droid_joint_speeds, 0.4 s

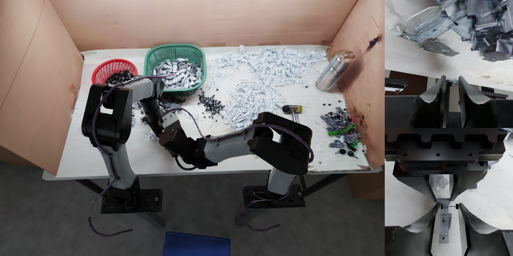R joints 70 99 44 12 29 23, 207 104 49, 69 43 -58, 54 -84 2, 24. L joints -14 107 65 -60 13 -47, 224 125 37, -26 -16 -95, 56 -83 -1, 18. Camera -170 23 858, 47 0 -88, -3 -100 -2

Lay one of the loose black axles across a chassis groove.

[0.00, 0.00, 0.00, 0.00, 0.00, -0.01, 0.85, 0.00, -0.01, -0.01, 0.01, 0.00, -0.01, 0.96]
